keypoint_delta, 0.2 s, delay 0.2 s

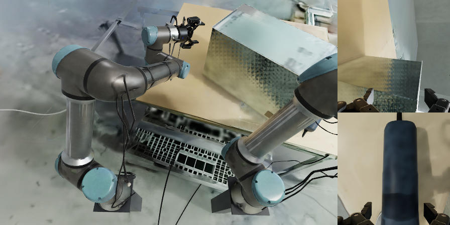R 815 862 532, 15 97 20, -79 0 62, 87. L 159 618 832, 81 32 49, 22 -94 25, 88. Camera 933, 0 86 51, 100 0 0

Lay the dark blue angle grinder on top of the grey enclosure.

R503516504504500497496500502 L500500500
